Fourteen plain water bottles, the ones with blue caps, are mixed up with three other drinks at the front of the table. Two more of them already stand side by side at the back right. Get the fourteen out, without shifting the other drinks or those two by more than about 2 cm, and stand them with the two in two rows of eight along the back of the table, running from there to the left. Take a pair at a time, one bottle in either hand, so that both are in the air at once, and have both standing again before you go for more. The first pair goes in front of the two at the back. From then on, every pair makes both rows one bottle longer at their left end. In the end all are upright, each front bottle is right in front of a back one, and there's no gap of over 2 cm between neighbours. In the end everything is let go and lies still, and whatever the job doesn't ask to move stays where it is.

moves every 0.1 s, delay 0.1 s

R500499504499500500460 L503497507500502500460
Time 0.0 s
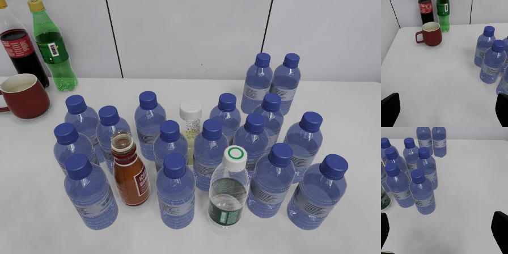C544 R568546267493550586600503506100 L416544270499547588600504499100

R500498508499499500460 L506495515499504500460
R499496514498499500468 L512491527499507500467
R499494519498499500487 L517487535499510500486
R500495516 L514488527500508500500
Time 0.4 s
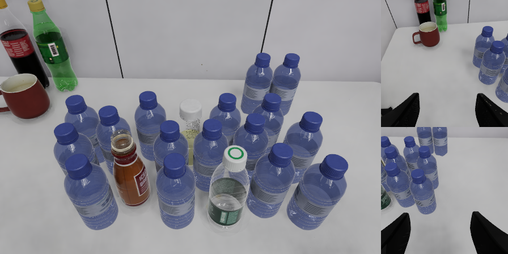C544 R567546269492552585600504507056 L417544275501550587600505496056

R499494516500499499500 L518487528501509499500
R498494517499498499500 L521486532501510499500
R498494519 L525485537501511499500
R497493522499498499500 L528485538501511498500
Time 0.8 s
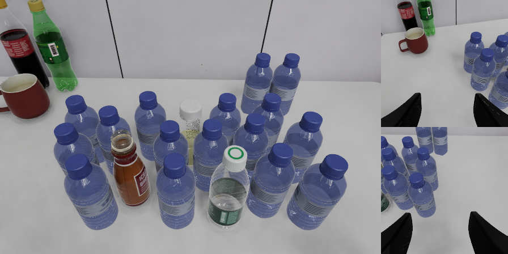C544 R567546274492555583600504507054 L422542284509552585599506486054

R497492524499498499500 L530486538501510498500
R496491525499497499500 L531487538500510498500
R497491518 L522489527501506499500
R497492520500498499500 L521490526501505499500
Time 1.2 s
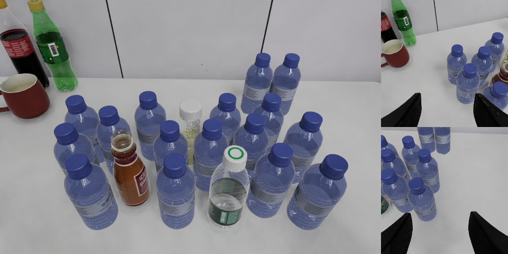C544 R566546280491558581600503509054 L431539295520553582596504474054

R495493523500498499500 L525491529501506499500
R494493527499498499500 L531491534500508499500
R495493520 L524492525501506499500
R496493521500499499500 L525493524501506499500
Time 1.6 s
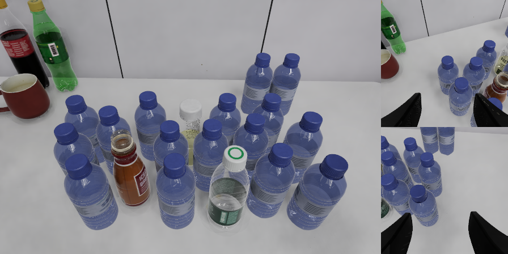C544 R565546286488561578599503513054 L438538304525554580595504468054

R496495523 L530495526501507498500
R495496527500498498500 L536496531500508498500
R496495521 L527495522501506498500
R495495521500498499500 L529496521501506498500
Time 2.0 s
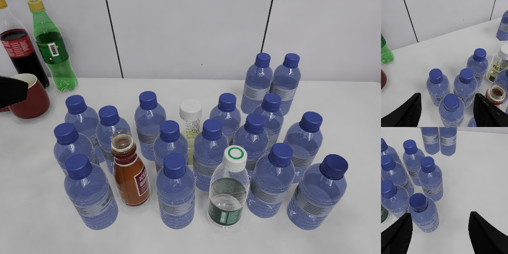C544 R563546292488563577599502514054 L446538312530556577592504461054

R494496523500498500500 L533499523500507498500
R492498527499498499500 L539497527500508498500
R494496521 L529497520501505498500
R494497521500499500500 L531500519500505498500
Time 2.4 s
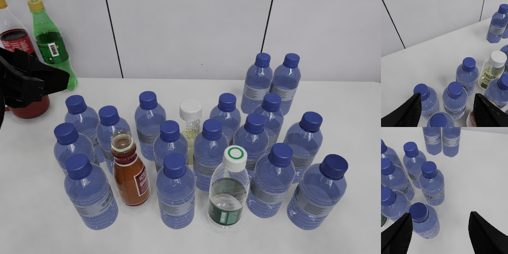C544 R562547298487566574599502516054 L456540319535557574589504454054

R493499523500498499500 L534500520501506498500
R491500527500497499500 L540501524500507499500
R493498520 L530500518501505499500
R492498520501498499500 L531501516501505498500
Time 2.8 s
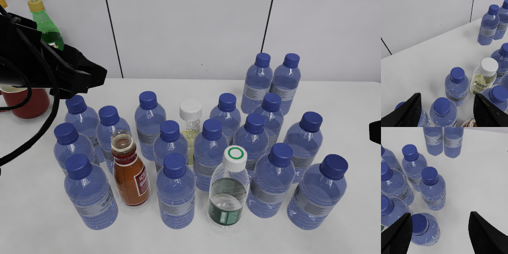C544 R560549304487568572599501517054 L465542325540559571586503449054

R491500522500498499500 L536503517500505498500
R489502525500497500500 L542505520500506498500
R493500520 L531502515500505498500
R492499519501498500500 L532503513501505498500
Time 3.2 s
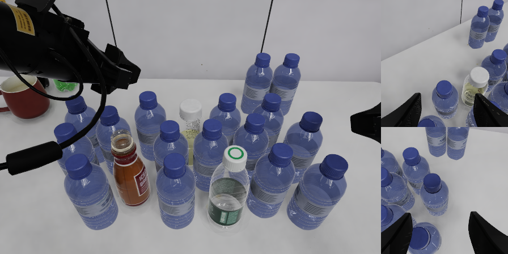C544 R558551310486570570598501519054 L475544330543560567583503444054

R492501519500498499500 L537504513501505498500
R491501522 L544507516500506498500
R493500517 L532504512500504498500
R493500516501498500500 L532505510501504499500
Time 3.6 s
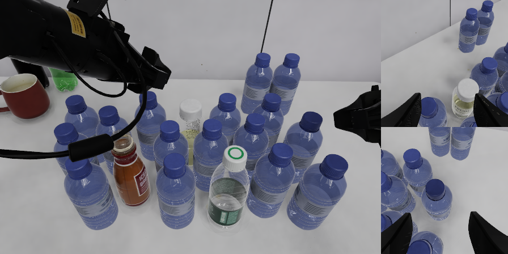C544 R555553314485572568598500521054 L486548334547560564580502440054

R492500517 L537507510501505498500
R491501519500498499500 L543509511500506498500
R491502519 L542510511500506499500
R492502517501498500500 L539509508500505499500
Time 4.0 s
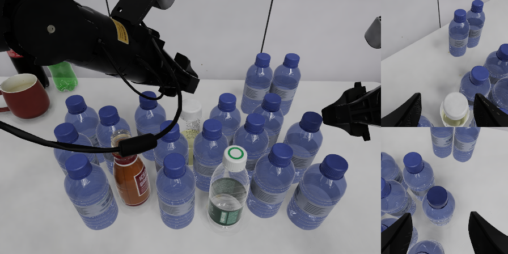C544 R553555318485573566597500523054 L496552337550561561577502436054

R493501515 L534507506500504498500
R494499512501498500500 L524504503500503498500
R494498511 L520503503500502498500
R494498511 L519501503501502498500
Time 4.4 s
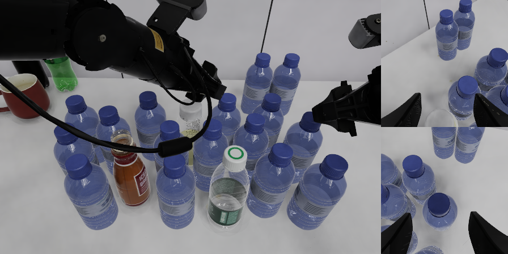C544 R552557322484574565597500524054 L505556339552562558574502432054

R495499510 L519501502501502498500
R495499510 L518501501501502498500
R495498509501499500500 L515500502
R495497509 L514499502501502498500
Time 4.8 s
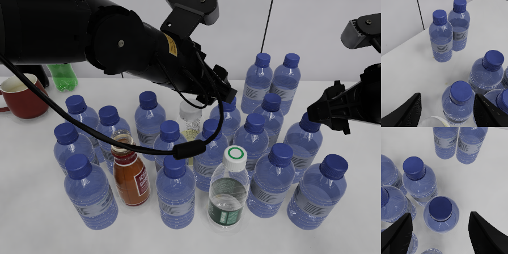C544 R551558323484575564597500525054 L509557339553562557572501431054

R496497509 L514499502
R496499508 L515499501
R496499507 L513499500
R496497507 L510498500
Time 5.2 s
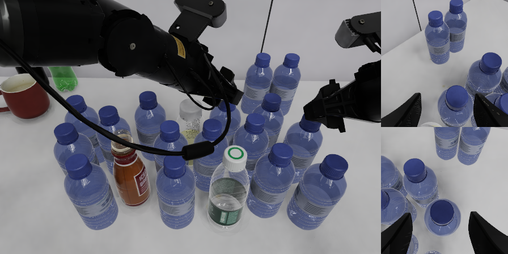C544 R550559324484575564597500525054 L511558340554562557572501430054

R497496507 L508497501
R498495506 L507496501
R498496506 L506496501
R498496506 L506496501
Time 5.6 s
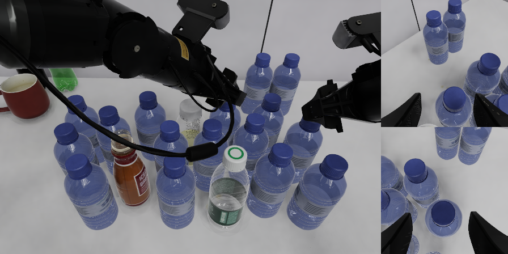C544 R550559324484575564597500525054 L512559340554562557572501430054

R498495506 L506497501
R499496505 L506496501
R498496505 L506496501
R498496505 L506496501
R498496505 L506496501
R499496505 L506496501
R499496505 L505497500
R499496505 L504498500
R499497504
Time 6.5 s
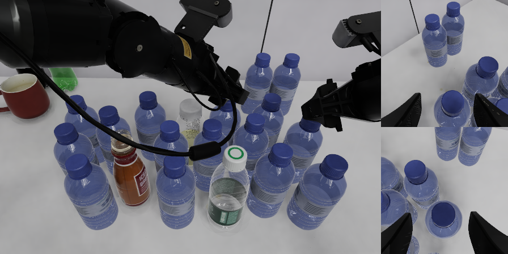C544 R550559325484575564597500525054 L513558340555561557571501430054

R499497504
R499497504
R499497504
R499497504
R499497504
R499497504
R499498503
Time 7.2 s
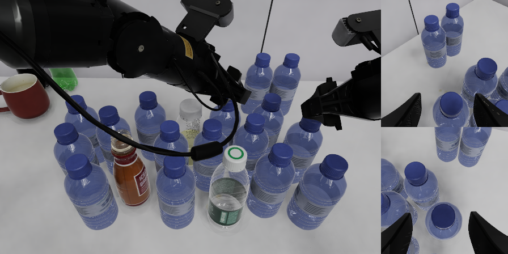C544 R550559325483575564597500525054 L514558340555561557571501430054

R499498502
R499499502
R500499502
R499498502
R500499502
R500499502
R500499502
R500499502
R500499502
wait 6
R499506503 L503506502500501500500
R499512505500499500500 L506512503
R499516506 L506517504
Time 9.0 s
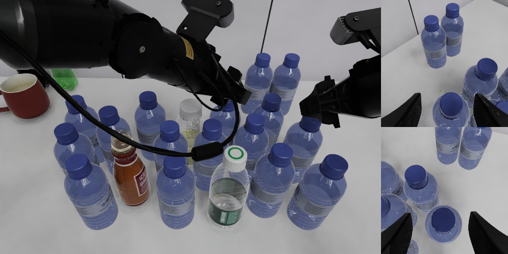C544 R549559327483574565597499526054 L514559340555561557571501430054

R500518504 L506516503499501499500
R501518502 L505513503
R501515501 L503511502
R502512500 L501508502
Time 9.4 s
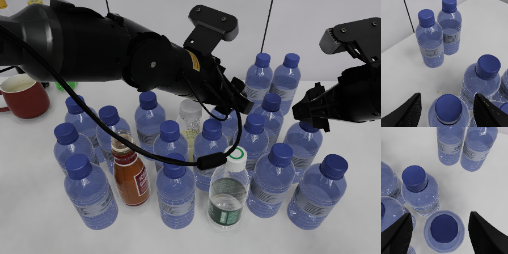C544 R548563329482573566596499527054 L516563341556561556570501429054

R502511499 L500508502
R502512499 L500509502
R502513498 L500510501
R502512498 L499511501
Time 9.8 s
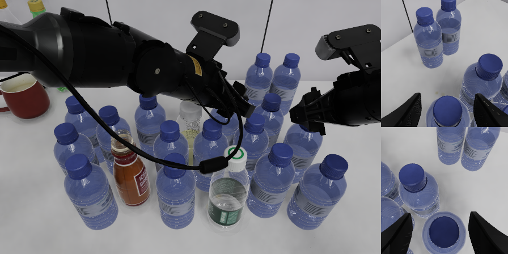C544 R548565330482573566596499527054 L517565342557560556570501429054

R502509498 L499508500
R503507497 L498507499
R503506497 L497506499
R503506497 L497505499
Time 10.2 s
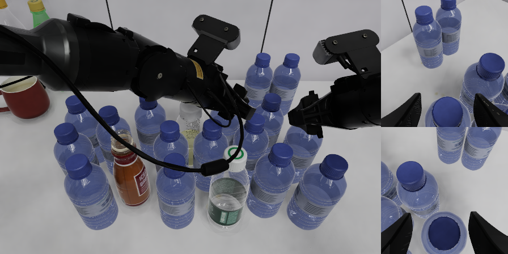C544 R548567330482573566596499527054 L518566342557560556570501428054

R502505497 L497505499
R502505497 L497505499
R502505496 L497506499
R502505496 L497505499
R502505496 L497505498
R502505496 L497505499
R502504497 L497505499
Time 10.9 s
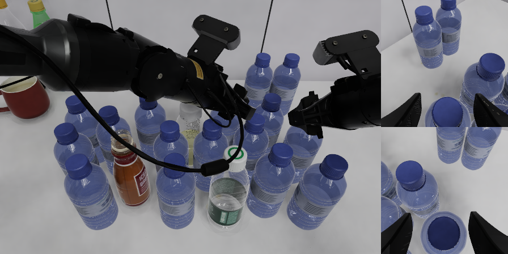C544 R548567330482573566596499527054 L518567342557560556570501428054

R502503497 L497505498
R502503498 L497505498
R502503498 L497505499
R502503498 L497505499
R502503498 L497505499
R502503498 L497505499
R502503498 L497505499
R501503498 L497505499
R502503498 L497504499
R501502498 L497504499
R501501499 L498503499
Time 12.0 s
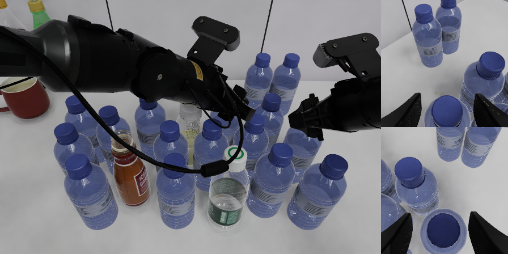C544 R548568329482574565596499527054 L518567342557560556570500429054

R501501499 L498502500
L498501500
R501501499
R501501499
R501501499
hold
R501501499
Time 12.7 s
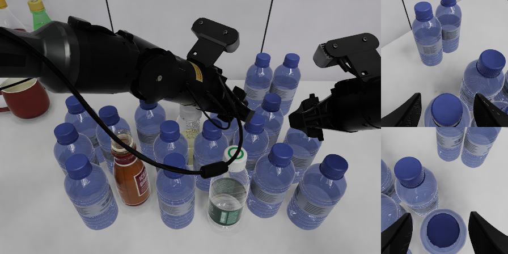C544 R549568329482574565596499527054 L517568342557561556570500429054

hold
hold
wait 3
R500501499500500500460 L500499500500501500460
R500501499500500500460 L500499500500501500460
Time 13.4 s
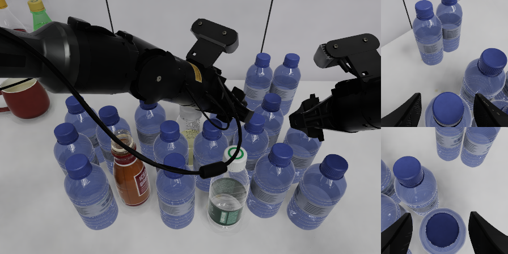C544 R549568329482574565596499527046 L517568342556561556570500429047

R500500500500500500471 L500499500501501500471
R500499500500500500482 L500499500500500500482
R500499500500500500482 L500499500500500500482
R500500500500500500482 L500499500500500500482
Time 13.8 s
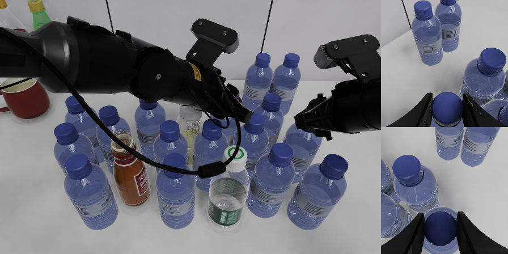C544 R549568329483574565596499527029 L517568342557561555570500428029

hold
R500499500
R499495502502500500490 L501494501501500499490
R498490504503500501490 L502489502502500498490
R499481505504500501490 L502480504504499497490
R500471507506500501490 L503471505505499496490
R509461509506503501490 L505456512505499495490
R517450512507505501490 L506441519506499495490
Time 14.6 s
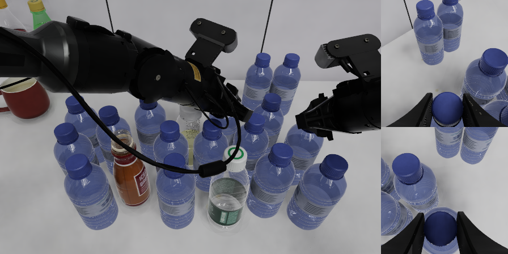C544 R549567328483575564597500526029 L517568342556561556570500429029

R520450523508507501490 L509433528508498494490
R519456531507507501490 L510435535509497492490
R512466541507505501490 L508449530508497493490
R507475547506503500490 L505461522506498495490
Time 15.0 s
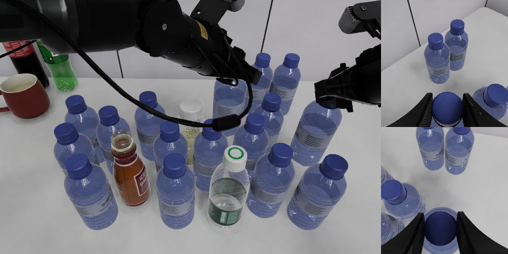C544 R555558334488574566598500519029 L519554350557558559572500431029

R503480546506502500490 L504469515505499496490
R500485546507501500490 L505469511506499495490
R497488548507501500490 L504467509507499495490
R496489547507500501490 L504466508507500494490
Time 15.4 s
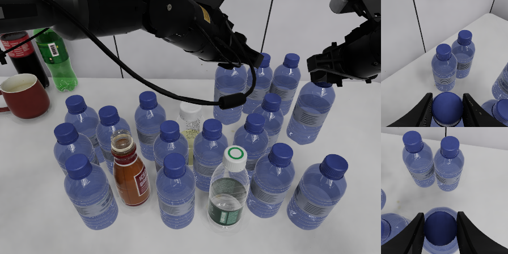C544 R557558347490575566599500516029 L519552354556558560573500432029

R496493544508500501490 L504470507506500495490
R497495539508500500490 L503475506506500496490
R497494533508500500490 L503478504505500496490
R498494524507500500490 L503482503504500497490
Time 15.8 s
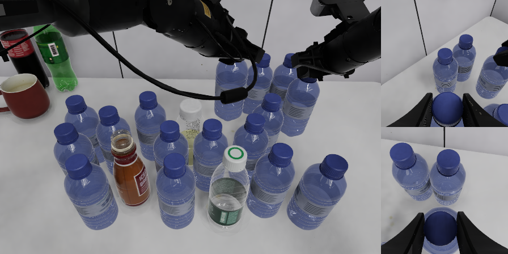C544 R556565359490576564599500515029 L519551355556557560573500432029

R498493517507500500490 L503484503504500497490
R499491513507500500490 L503486503503500498490
R499490512507500500490 L503486503504500498490
R499487511507499500490 L502483503504500497490
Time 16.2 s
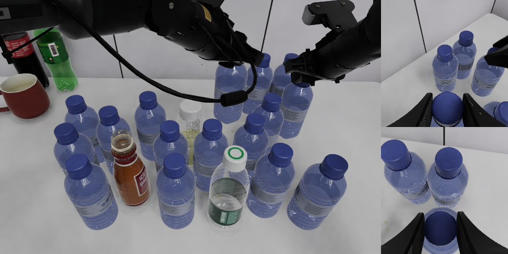C544 R555568360490576564599500515029 L519553355555559559573500432029

R499489508506499500490 L503482503504500496490
R500492506504500500490 L503483503504500497490
R500495504503500500490 L502484503504500497490
R500497503 L502486502504500498490
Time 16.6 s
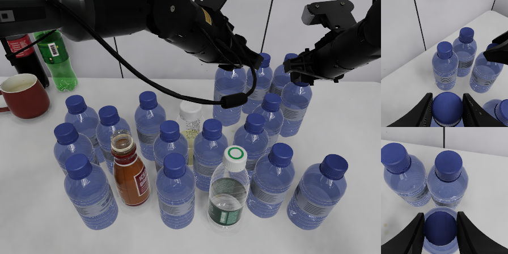C544 R555568361490575565599500515029 L519554355555559559573500432029

R500498503502499499490 L502485502504500498490
R500498503 L503484503504500497490
R500498503 L503482503504500497490
R500498503 L503481503504500497490
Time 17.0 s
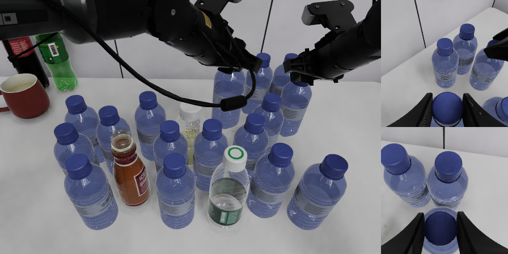C544 R555568361490575566599500515029 L519555355554560559573500432029

R500498503 L503480503505500497490
R500497502 L503479503505500496490
R500498503 L504479503505500496490
R500498503 L504478503505500496490
R500497503 L504478503505500496490
R500497503 L504478503505500496490
R500498503 L504478504505500496490
R500498503 L504478503505500496490
R500498502 L504478503505500496490
R500497503 L504478503505500496490
R500500500500500500490 L500500500500500500490
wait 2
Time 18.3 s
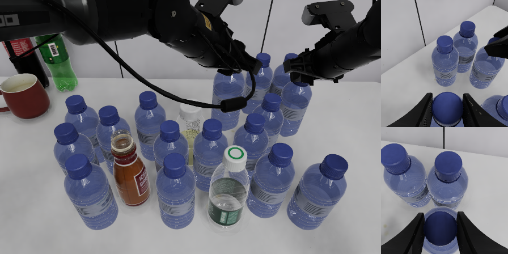C544 R555568361490575566599500515029 L519557354553562558574500432029

L500495501
L501491502
L501490502
L501490502
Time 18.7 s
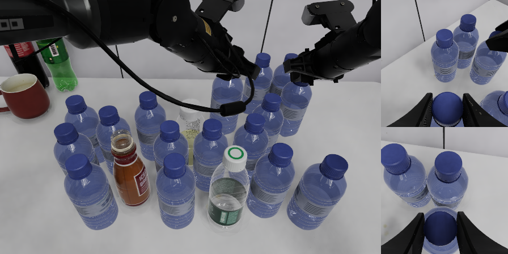C544 R555568361490575566599500515029 L519559354553563557574500432029

R500497500500500500525 L501490502
R499493499500500500525 L501490502
R501486493500500500518 L501490502
R502478487 L501490502
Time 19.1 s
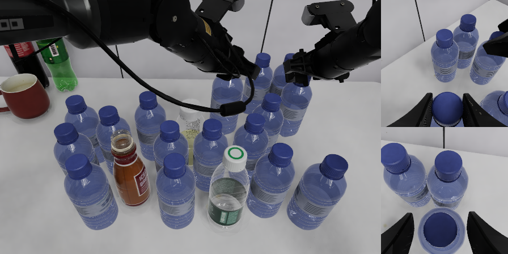C544 R555568361490575565599500515051 L519559354553563557574500432029

R504473475 L504488507
R505474466 L508486512502500498490
R505480467 L509486513
R503485464500499499500 L512494512
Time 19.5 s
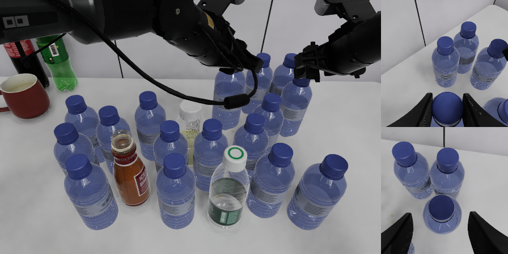C544 R557561354490575566599500515052 L520556356553561558574500432029

R501488460 L515501511501501500490
R500490456500498499500 L518504510
R500492469 L514503506
R497492469 L523505502501503500490
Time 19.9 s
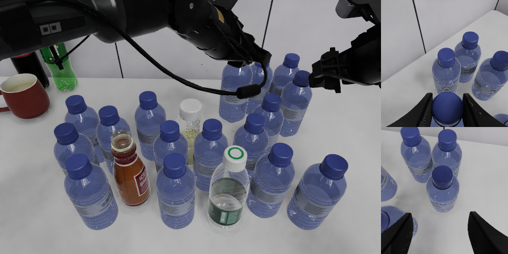C544 R558558341490575566599500515052 L524556361554561558574500432029

R496492464500497499500 L533507501501504500490
R496493469500497499500 L532506499501504500490
R497494475 L531510497501504500490
R497495481 L527511497500504500490
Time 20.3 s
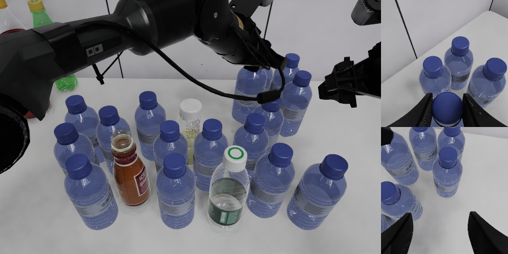C544 R558556331489575566599500517052 L533559362556561557571501430029

R498495483 L524510499501503499490
R498496486 L518510498
R498497489500498500500 L514510497500502500490
R498497492 L511507497
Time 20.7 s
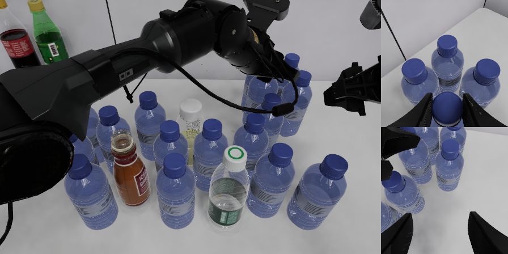C544 R558555327489575566599500517052 L539565362557561555569501428029

R498497494 L509504497
R497497495 L507500497
R498498496 L505500497500501500490
R498498496 L504501497
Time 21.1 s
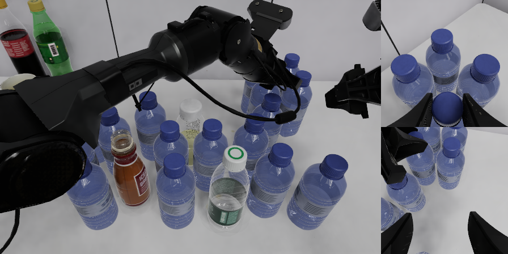C544 R558555326488575566598499518052 L541568361557562554569501427029

R498498496 L503504497499501501490
R498497496 L503507496
R498498497 L503506496
R498498497 L502506497
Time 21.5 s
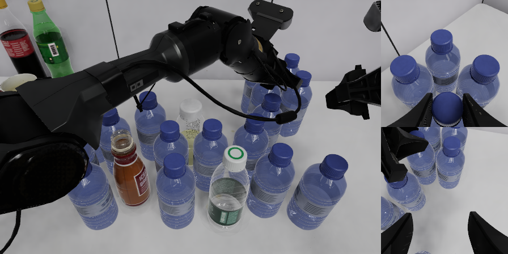C544 R558555325488575566598499518052 L541568361557562554569501427029

R498498497 L503506496
R498498497 L503506496
R498498498 L502506496
R498498498 L503506496
R498498498 L503506496
R498498498 L502506496
R498498498 L502506496
R498498499 L503506496
R498498499 L502506496
R498499499 L502506496
R498499499 L502506496
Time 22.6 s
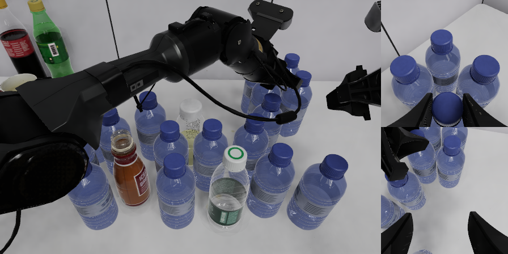C544 R558554325488575565598500518052 L541568361557561555569501427029

R498498499 L502506496
R499498500 L502506496
L502506496
L502506496
L502506496
L502506496
L502506497
L502506497
L501499498499501501525
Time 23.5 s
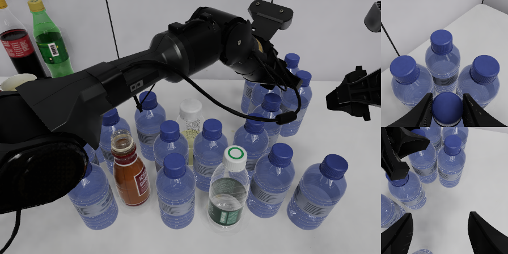C544 R557554324488575565598499518052 L541568361557561555569501427029

L501494499500500501525
R497499502501499500500 L496490495499500501518
R495499503501498500500 L490495489497500503500
R493499505 L480496481496500504500
